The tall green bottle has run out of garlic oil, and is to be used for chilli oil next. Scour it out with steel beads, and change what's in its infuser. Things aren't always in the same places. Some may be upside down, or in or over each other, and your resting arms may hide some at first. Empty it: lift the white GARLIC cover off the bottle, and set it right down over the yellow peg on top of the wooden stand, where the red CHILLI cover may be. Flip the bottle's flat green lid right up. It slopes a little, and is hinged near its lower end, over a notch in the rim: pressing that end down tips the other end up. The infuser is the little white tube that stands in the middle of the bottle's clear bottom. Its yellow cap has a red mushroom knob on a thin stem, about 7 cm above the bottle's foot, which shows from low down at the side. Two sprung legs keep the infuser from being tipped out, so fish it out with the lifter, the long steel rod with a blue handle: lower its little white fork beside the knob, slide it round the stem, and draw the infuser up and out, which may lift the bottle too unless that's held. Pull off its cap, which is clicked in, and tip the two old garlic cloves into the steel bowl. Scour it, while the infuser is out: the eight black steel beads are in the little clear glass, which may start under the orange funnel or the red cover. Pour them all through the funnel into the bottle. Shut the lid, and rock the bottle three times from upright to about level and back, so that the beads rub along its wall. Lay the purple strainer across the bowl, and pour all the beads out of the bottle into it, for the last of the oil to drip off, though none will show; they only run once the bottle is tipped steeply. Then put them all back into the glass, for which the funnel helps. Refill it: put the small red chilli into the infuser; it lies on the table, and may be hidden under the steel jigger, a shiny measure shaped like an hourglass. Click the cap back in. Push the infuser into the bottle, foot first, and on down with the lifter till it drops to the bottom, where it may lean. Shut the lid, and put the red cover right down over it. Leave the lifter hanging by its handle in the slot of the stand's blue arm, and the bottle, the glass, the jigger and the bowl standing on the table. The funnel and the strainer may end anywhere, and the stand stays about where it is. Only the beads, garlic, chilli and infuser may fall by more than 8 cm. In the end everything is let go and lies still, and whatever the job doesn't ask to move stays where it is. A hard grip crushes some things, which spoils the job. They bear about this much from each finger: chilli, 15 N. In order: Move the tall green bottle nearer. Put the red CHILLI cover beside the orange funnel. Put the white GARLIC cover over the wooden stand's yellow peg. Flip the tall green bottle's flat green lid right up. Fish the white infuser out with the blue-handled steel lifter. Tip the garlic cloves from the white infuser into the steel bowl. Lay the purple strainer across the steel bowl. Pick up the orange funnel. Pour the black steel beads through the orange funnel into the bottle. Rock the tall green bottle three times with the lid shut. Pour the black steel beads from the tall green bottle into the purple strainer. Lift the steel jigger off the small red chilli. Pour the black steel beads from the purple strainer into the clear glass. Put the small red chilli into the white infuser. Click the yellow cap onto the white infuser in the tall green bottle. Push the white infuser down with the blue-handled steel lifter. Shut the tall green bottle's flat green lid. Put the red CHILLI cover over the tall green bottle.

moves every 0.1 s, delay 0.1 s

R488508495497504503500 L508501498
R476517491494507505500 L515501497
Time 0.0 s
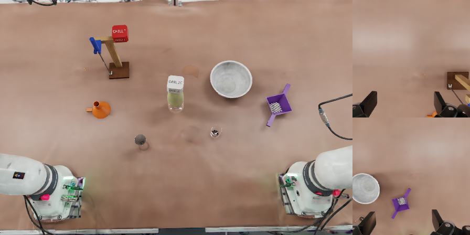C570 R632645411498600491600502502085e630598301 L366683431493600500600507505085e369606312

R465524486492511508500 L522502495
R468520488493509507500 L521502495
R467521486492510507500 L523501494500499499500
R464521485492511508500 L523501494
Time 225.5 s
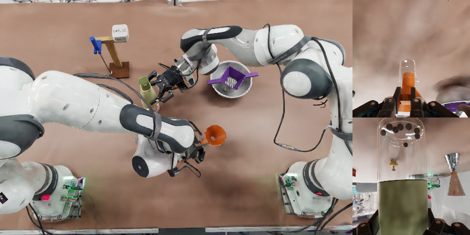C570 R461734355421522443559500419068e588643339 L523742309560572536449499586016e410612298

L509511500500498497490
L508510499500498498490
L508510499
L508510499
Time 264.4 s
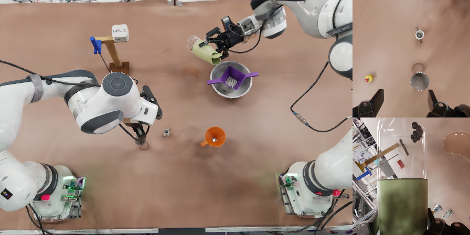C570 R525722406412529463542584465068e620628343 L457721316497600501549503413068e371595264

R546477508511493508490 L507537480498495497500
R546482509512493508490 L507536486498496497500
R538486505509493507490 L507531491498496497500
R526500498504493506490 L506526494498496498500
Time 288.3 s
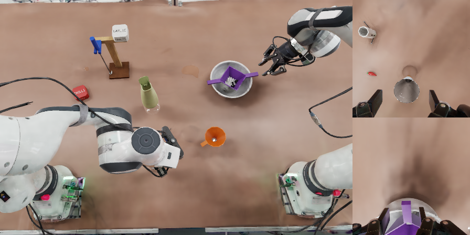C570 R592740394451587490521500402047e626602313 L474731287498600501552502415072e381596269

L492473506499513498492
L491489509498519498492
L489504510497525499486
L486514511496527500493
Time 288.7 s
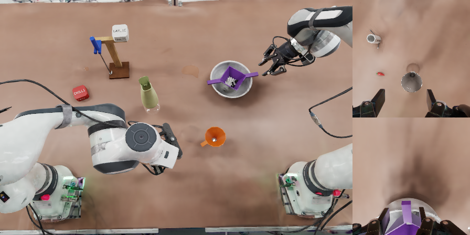C570 R592740394451587490521500402047e626602313 L473724290499600503538503408064e376595264

L485518512496527500488
L487520511497528499494
L490521512497528498488
L492522512497529498494
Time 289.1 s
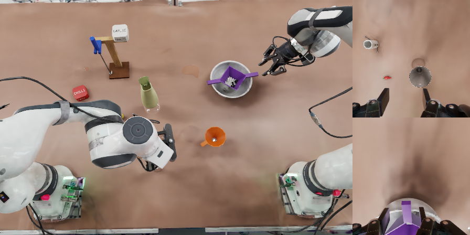C570 R592740394451587490521500402047e626602313 L469727293498600502512502401053e376595265

L492523513497529498488
L492523514498529498494
L491523514498529498488
L491523515499530498493
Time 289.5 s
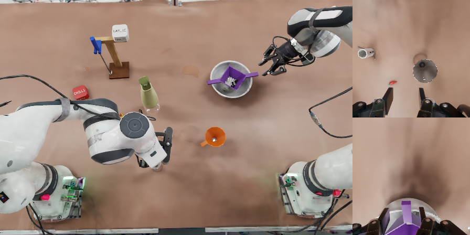C570 R592740394451587490521500402047e626602313 L467731297498600500485500401041e377595268

L490522515499530498488
L490522515499530499494
L490522515499529499492
L491522514499529498500
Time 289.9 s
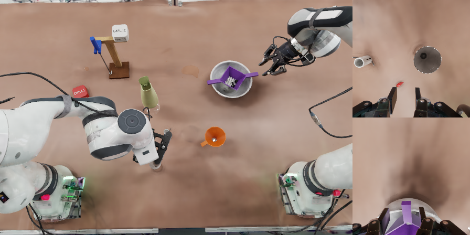C570 R592740394451587490520500402047e626602313 L464736301498600500457499410029e379595270

L491523514499529498500
L490523515499530498500
R497505499 L489523515499530499500
R495509499 L489523516499530499500
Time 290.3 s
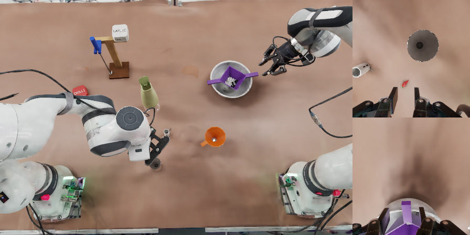C570 R592740394451587490520500402047e626602313 L461740305498600500434499425027e381596274

R493513498 L489522516499529498500
R492517497 L489522516499529498500
R492520498 L488527516499529498500
R493521499 L488529516500527499500
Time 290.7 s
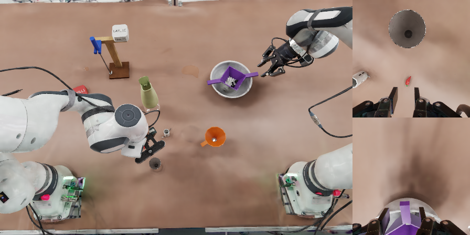C570 R590742393450586489520499402047e625603314 L459745308498600500415498447027e384596277

R494517500 L491526512500520499500
R495514500 L494526508499512499500
R496511501 L496524505499507498500
R496510502503499499500 L497523504499505498500
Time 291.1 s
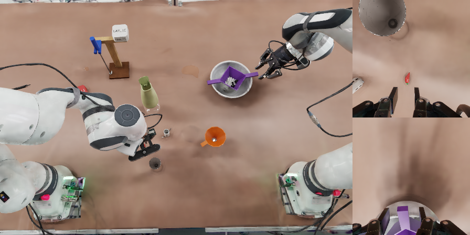C570 R589746393450586488519498402047e625604316 L457750310498600500408498460027e387598282

R497509502503499499500 L497521504499504498500
R497509501503498499500 L496519504
R497509501502498499500 L497516504
R497509501502498499500 L497515503
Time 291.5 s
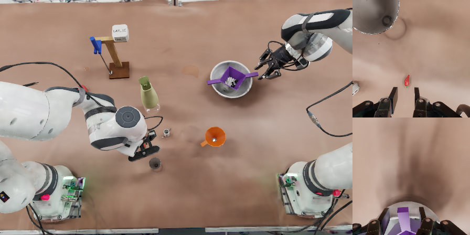C570 R589747393450586489518498402047e625605317 L457755311498600500407498463027e390599285

R497509501503498499500 L498515503
R497509502503498499500 L498515503
R497508502503498499500 L499513502
R497508502503498499500 L499511502
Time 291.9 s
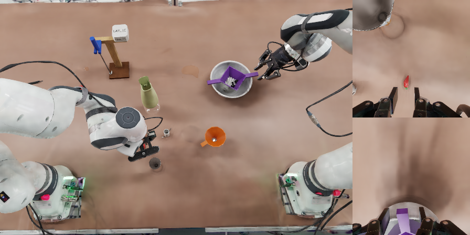C570 R588747392450586489518497402047e624605317 L457757311498600500407498464027e391600287

R498507502503498499500 L499508502
R498507502503498499500 L500506502
R498506501 L500506502
R498504500 L500505502
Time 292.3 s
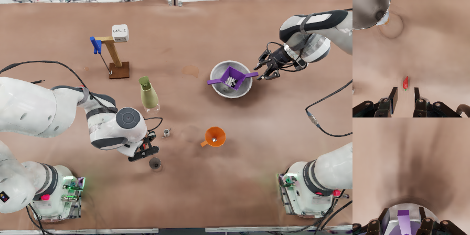C570 R588749393451586490519499402047e624605318 L457758311498600500407498463027e392600288

R499502499 L499505502
L498505500
L498503500
R502499499 L498501499
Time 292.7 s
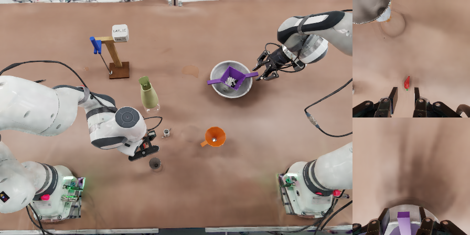C570 R587749393451587490520500402047e624606318 L457759311499600499407499463027e393601289

R502499499
R502499499 L499498500
R502499499 L499498500
R501499499 L499498500
R501499499 L499498500
L499498500
L499498500
L499498500
L499498500
R500499499500500500460 L499498500
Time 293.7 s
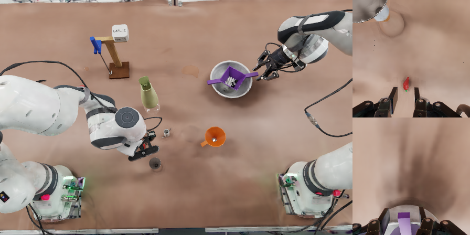C570 R588749393451587490520500402047e624606318 L457759311499600499407499463027e393601289

R500498499500500500460 L500498500
R500498499500500500460 L500498500
R500498499500500500470 L500498500
R500498499500500500481
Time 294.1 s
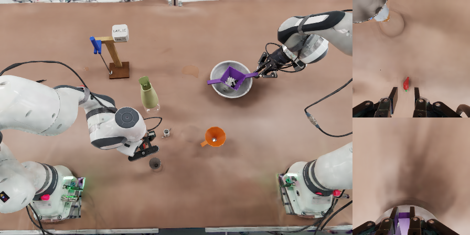C570 R588749393451587490520500402019e624606318 L457759311500600499407499463027e393601289

R500498499500500500481
R500498499500500500481
hold
hold
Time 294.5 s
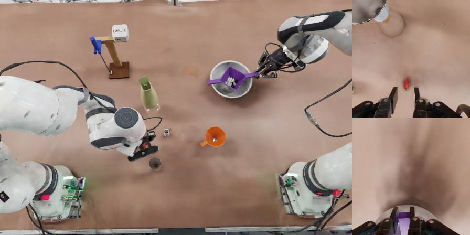C570 R588749393451587490520500402019e624605318 L457759311500600500407500463027e393601289

hold
hold
R500485500
R500470500
R500457499
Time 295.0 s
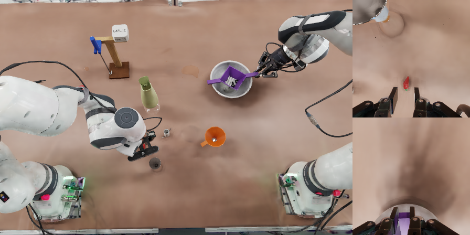C570 R587747393451586491520501402019e624604316 L457759311500600500407500463027e393601288

R501462498
R501460494497499498490
R502460492495498497490
R502463492494497496490
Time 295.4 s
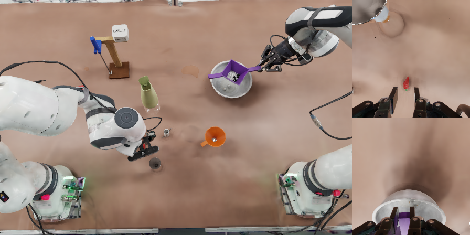C570 R587734393450586490522501402019e625601308 L457759311500600500407500463027e393601288

R500468483490493494490
R497473475486488492490
R494480467485487491490
R492485464486488491490
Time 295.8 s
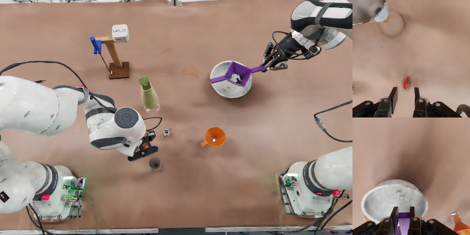C570 R586724385455586476532490406019e626598302 L457759311500600500407500463027e393601288

R492489461487489491490
R495493473491493493490
R496493472492494493490
R496494468493494493490
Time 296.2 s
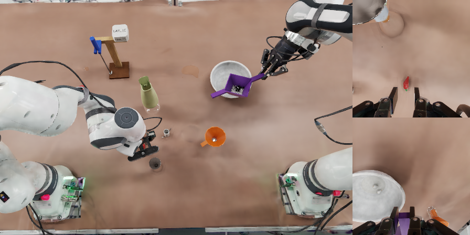C570 R583721374462585463541480411019e625597299 L457759311500600500407500463027e393601288

R496494459492493492490
R497495467494494492490
R497495465494494492490
R497495462494494492490
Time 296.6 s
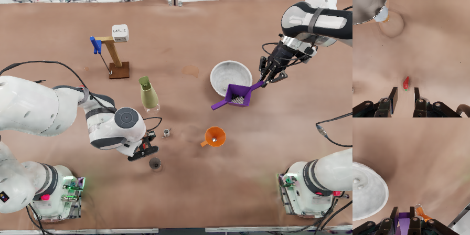C570 R581720363468583455547472416019e625596296 L456759311500600500407499463027e393601288

R496495457493494492490
R498496467495496493490
R498496465496495493490 L500502500
R498496463495495493490 L500505501
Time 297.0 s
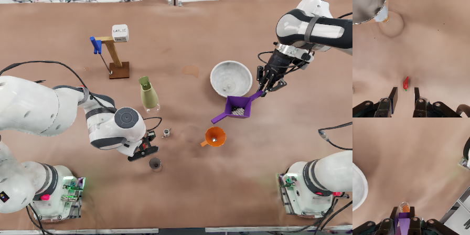C570 R579718352473581448551466421019e625596291 L456759311500600500407499463027e393601288

R497496457494494492490 L500507501
R499497467496495493490 L500507501
R498497466497495493490 L500510501
R498497463496495492490 L500512501
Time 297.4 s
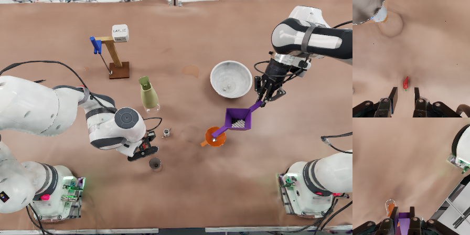C570 R577718340479579442555461426019e625595287 L456759311499600500407499464027e393601289

R497497457495494492490 L501514501
R498497467497496493490 L502513501
R497501468497496493490 L504513500
R497503470497496494490 L506513501500497498500
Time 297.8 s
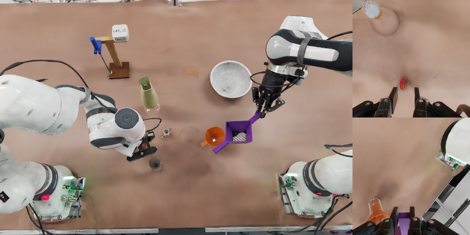C570 R575717328485577438558456432019e625594283 L455761311498600500406498465027e394601290

R496505469496497494490 L506513501500497498500
R495504473497497495490 L507513501
R496508483498499496490 L507513501
R496510492499501497490 L507513501
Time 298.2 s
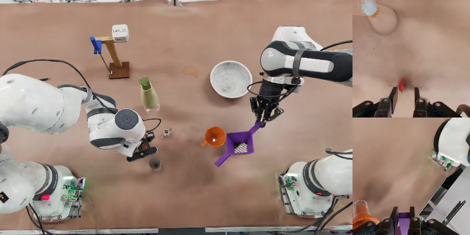C570 R575720320491575434560451437019e625594281 L455763311498600500406498465027e395602291

R496512499500502497490 L507512501
R495513502500502498490 L508512501
R494513503 L508511502
R493512503 L509510502
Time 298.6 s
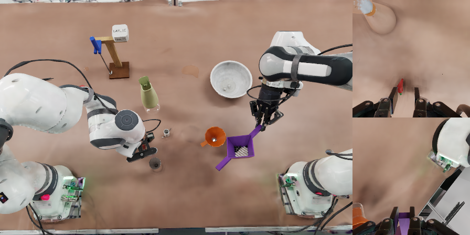C570 R576722318492575434560451436019e624594281 L454764311498600500406498465027e396603292

R493512504 L509509502
R493513504 L509508502
R493514504 L508508502
R493512503 L508507502
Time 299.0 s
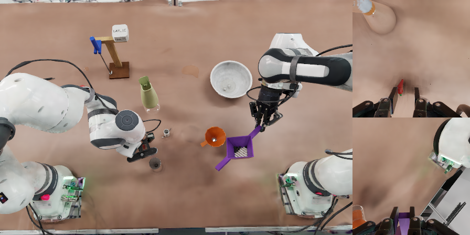C570 R576724318492575435559451436019e624594282 L455765311499600500407499464027e397603293

R492509503 L507507501
R492507503 L505505501
R492506504 L503503500
R493505504
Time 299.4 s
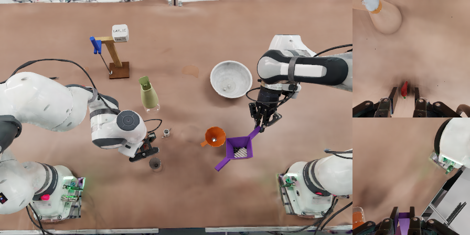C570 R576725318492575434559450436019e623595283 L456767312500600499407499463027e399605294

R493505504
R494504504 L499498500
R495503504 L499498500
R496501504 L499498500
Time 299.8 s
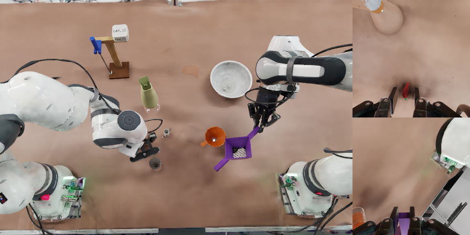C570 R575727318492575434559450436019e623595284 L457767312500600499407499463027e399605294

R497499503 L499498500
R498498502 L499498500
R499498501 L499498501
R500498499 L499498501
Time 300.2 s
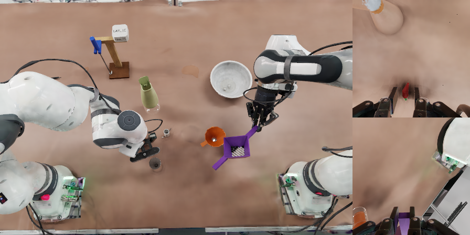C570 R574727320492575434558450436019e622595286 L457767312500600499407499463027e399605294

R501498498 L499498501
R502498498 L499498500
R502498498 L499498500
R502498498 L499498500
R502499498 L499498500
R502499499 L499498500
R502499499 L498498500
L498499499
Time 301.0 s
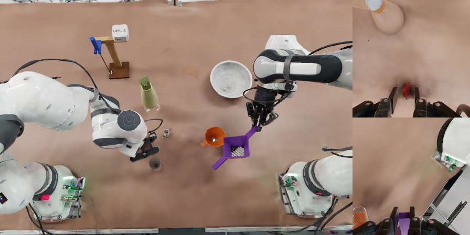C570 R574727319492574434558450436019e622595286 L457767312500600500407500463027e399605294

L497499499
L497500499
L497500499
L498500499
hold
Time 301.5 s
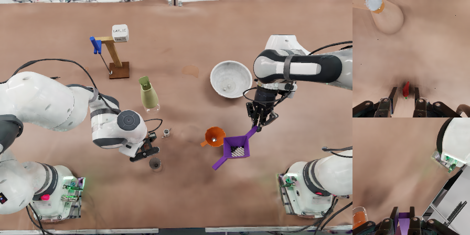C570 R574727319492574434558450436019e622595286 L457767312500600500407500463027e399605294

hold
hold
hold
hold
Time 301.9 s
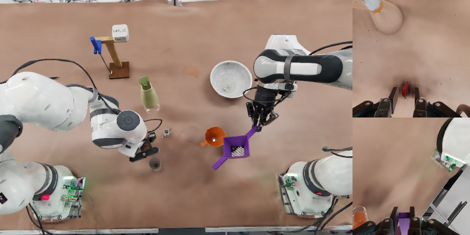C570 R574726319492575434558450436019e622595286 L456766312500600500407500463027e399605294

hold
hold
hold
hold
L500500500500501500482
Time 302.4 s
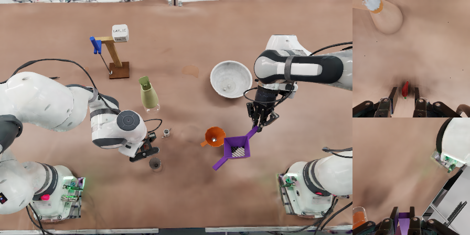C570 R574726319492575434558450436019e622595285 L456766312500600500407500463027e399605294

L500500500500501500482
L500500500500501500482
hold
hold
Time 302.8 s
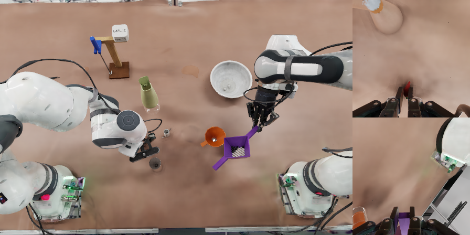C570 R574726319492575434558450436019e622595285 L456766312500600500407500463009e399604294

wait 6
R499500502499500498490 L500485500
R498500502497500497490 L500470500
R497500503495501495490 L499456500
R497500504494500495490 L498459501
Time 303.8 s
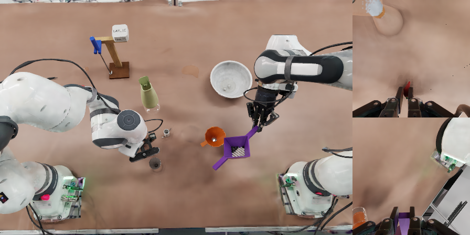C570 R574726319492574434557449436019e622595286 L458762311500600499407499464009e395602291

R495501506492500493490 L500458504502500505500
R493503507490500492490 L504459504503501510500
R492504508488500491490 L514468505505503516500
R491505509486499490490 L525475507507504519500
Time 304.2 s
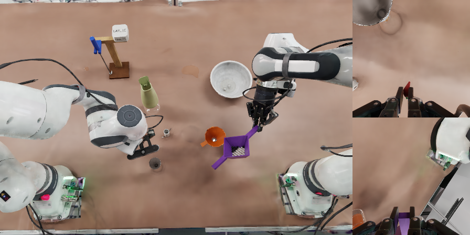C570 R574725319495571430553442438019e621596290 L455749313491599503406492467009e389598283

R490505510486499490490 L532485508511504520500
R490505510486499489490 L536493507514503519500
R489505510486500489490 L537501506516502517500
R490505509486499489490 L537506505517501516500
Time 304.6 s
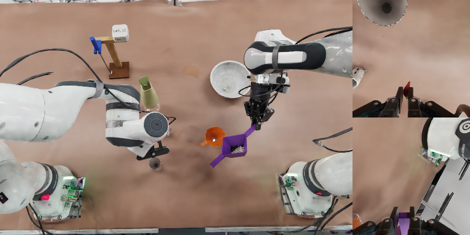C570 R573725321501563422547431445019e617599301 L461741317472594521407478471009e393600283

R490505509487499490490 L535508505519501514500
R490505509487499490490 L534508506521500512500
R490505509487499490490 L532507507523500509500
R490505509487499489490 L531507507524500507500
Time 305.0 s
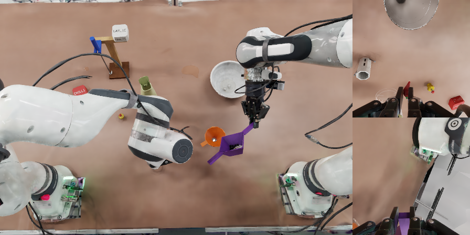C570 R571725322505554416540422452019e614603310 L467738319461582542409473469009e403605285

R490505509487498489490 L529507507524500505500
R490505509487498489490 L528507507525500504500
R490506509487498489490 L527507508526501502500
R491506509487497489490 L526507507526501500500
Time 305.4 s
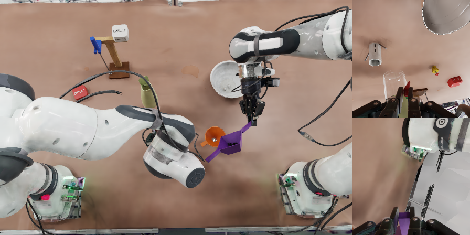C570 R569724324508544410532414461019e611609319 L473736322459565564409478465009e413610284

R491506509487497489490 L525508506526501498500
R491506509487497489490 L523509506526501497500
R491507509487498489490 L522513506526501496500
R492507509488498489490 L522518506525501495500
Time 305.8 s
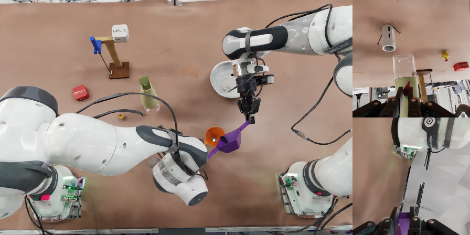C570 R568724325512532406524407471019e607615326 L478733324463546581407491463009e422616280

R493507508489498490490 L517526504518500496500
R493507507491498492490 L512532502510499498500
R493507506492497493490 L508532502505499499500
R494507504494497494490 L506529503
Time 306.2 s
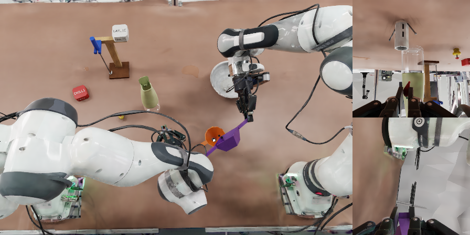C570 R567724327514524404517404479019e605621332 L481737325466536587407499464009e428622278

R494507503495498495490 L505525502
R495507503496498496490 L505522501
R496507502496498497490 L505522500
R497506501497498497490 L505524499
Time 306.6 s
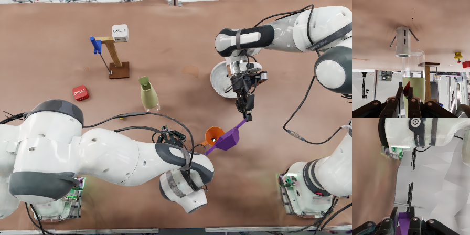C570 R566724328515521403515403482019e604624334 L482740325466535587407500464009e430625278

R497507501497498498490 L504525499
R497507500498498498490 L504524499
R497507500498498498490 L504522499
R498505500 L505520499
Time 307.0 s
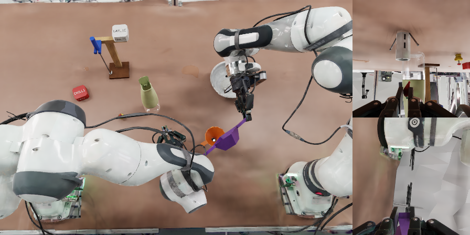C570 R565725328516519403514402483019e603625335 L481741325466535587407500464009e431626278

R499503501 L505518500
L504516500
R501499501 L503513500
R502498501 L502508500
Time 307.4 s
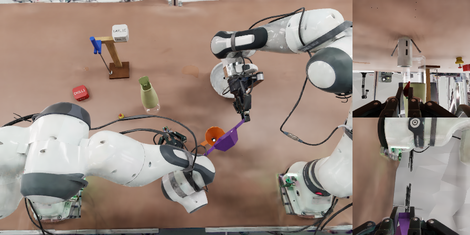C570 R565726328518518403513402485019e602627336 L482745325465534587407500463009e433629278

R501498500 L501503500
R501498499
R501498498 L499496500
R501498498 L499496500
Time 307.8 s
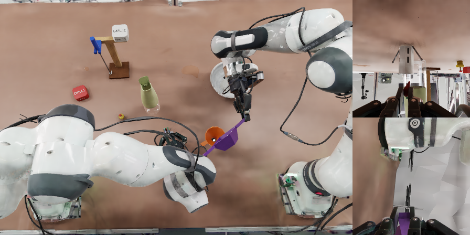C570 R565726328518518403513402484019e602627336 L483747325465534587407500463009e434631278

R501498498 L498496500
R501498498 L498496500
R501498498 L498496500
R501498498 L498497500
R501499498 L497497500
R501499498 L497498499
R501500498 L496499499
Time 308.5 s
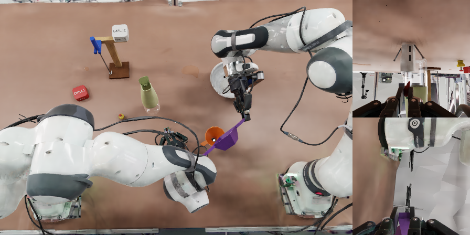C570 R565725328518518403513402484019e602627336 L484746325465534587407500463009e434630278

L496500499
L497500499
L498501499
hold
